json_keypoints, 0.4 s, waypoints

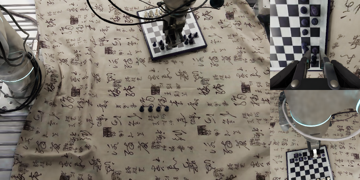R 476 134 46, 0 0 -100, 24 -97 0, 17. Camera 357 -353 836, -1 37 -93, 100 -1 -1
{"arm": {"points": [475.4, 134.0, 166.4, 471.2, 152.1, 46.4, 480.3, 115.9, 46.4]}}

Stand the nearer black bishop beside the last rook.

{"arm": {"points": [474.6, 133.9, 162.4, 472.5, 143.3, 42.4, 477.4, 123.9, 42.4]}}
